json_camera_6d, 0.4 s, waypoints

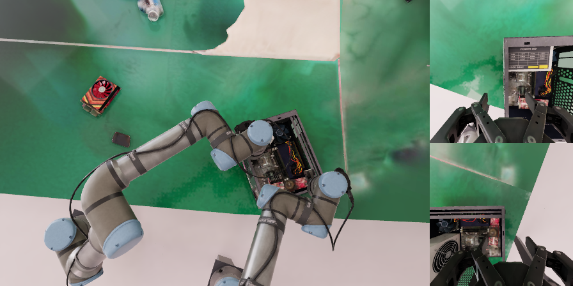R 371 182 1168, 13 22 97, 30 92 -25, 88. L 134 54 1203, 0 26 97, 95 -29 8, 87. Camera 1396, 0 -26 -96
{"right": {"position": [0.371, 0.182, 1.168], "rotation": [0.944, -0.327, -0.053, 0.304, 0.920, -0.248], "gripper": 0.088}, "left": {"position": [0.134, 0.054, 1.203], "rotation": [-0.302, -0.920, 0.249, 0.953, -0.291, 0.082], "gripper": 0.087}}

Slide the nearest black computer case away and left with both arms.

{"right": {"position": [0.376, 0.185, 1.198], "rotation": [0.941, -0.334, -0.052, 0.312, 0.917, -0.249], "gripper": 0.048}, "left": {"position": [0.133, 0.062, 1.232], "rotation": [-0.296, -0.922, 0.248, 0.955, -0.285, 0.081], "gripper": 0.049}}
